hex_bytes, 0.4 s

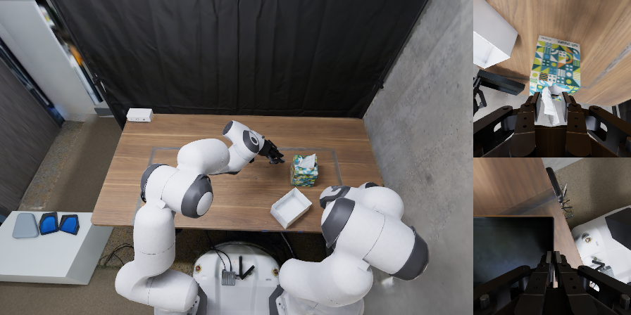R 469 1159 447, -4 100 6, -42 4 -90, 3. L 205 1039 707, 75 67 0, -9 10 99, 28. Camera 1236, 0 83 56, 100 0 0

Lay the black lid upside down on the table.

8307F98C87C883E81FFF593F8539EF6C893BAC0AC3
